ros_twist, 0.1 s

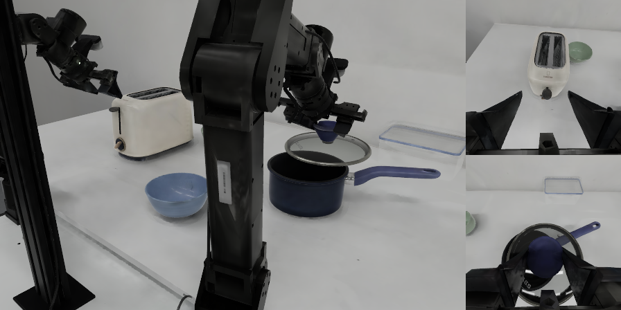R 401 -221 176, 71 3 -70, 3 -100 -1, 57. L 260 330 192, 70 8 -70, 12 -99 0, 87. Camera -300 -555 433, 71 59 -38, 64 -77 0

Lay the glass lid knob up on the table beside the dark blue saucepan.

right_twist: {linear: {x: -0.036, y: -0.133, z: -0.007}, angular: {x: 0.00, y: 0.00, z: 0.00}}
right_gripper: {position: 0.016}
left_twist: {linear: {x: 0.000, y: 0.000, z: 0.000}, angular: {x: 0.00, y: 0.00, z: 0.00}}
left_gripper: {position: 0.088}
